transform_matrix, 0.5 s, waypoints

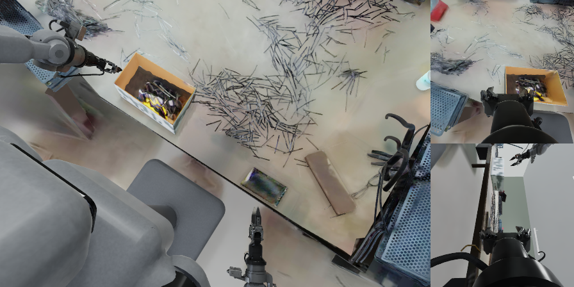R 251 -313 90, 87 50 0, 0 0 100, 87. L 400 427 192, 39 -1 -92, 8 -100 4, 88. Camera 171 -185 1155, 19 12 -97, 54 -84 0
right matrix: -0.498 0.000 0.867 0.251 0.867 0.002 0.498 -0.313 -0.002 1.000 -0.001 0.090; gripper: 0.087
left matrix: 0.916 0.083 0.392 0.400 0.094 -0.996 -0.007 0.427 0.389 0.044 -0.920 0.192; gripper: 0.088

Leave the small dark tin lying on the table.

right matrix: -0.499 -0.001 0.867 0.247 0.867 0.002 0.499 -0.312 -0.002 1.000 0.000 0.104; gripper: 0.088
left matrix: 0.916 0.083 0.392 0.400 0.093 -0.996 -0.007 0.426 0.389 0.043 -0.920 0.192
